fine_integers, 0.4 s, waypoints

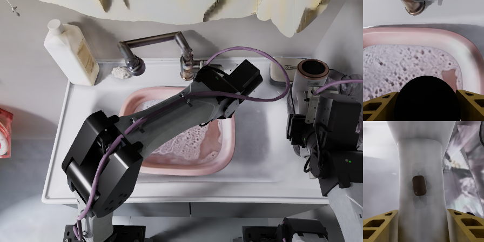R 265 -274 161, 66 -20 -72, -15 -98 13, 45. L 343 -32 111, 48 15 -86, 5 -99 -14, 55. Camera -2 2 760, 41 4 -91, 1 -100 -4
26474,-27403,16131,27589,-1429,10717,4469,34264,-3181,11069,-28966,-237,-7499,5548

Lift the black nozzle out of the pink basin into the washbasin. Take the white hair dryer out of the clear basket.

30174,-26812,26071,26947,-1567,12062,72,27127,10479,13099,-29426,-2551,-2223,1491
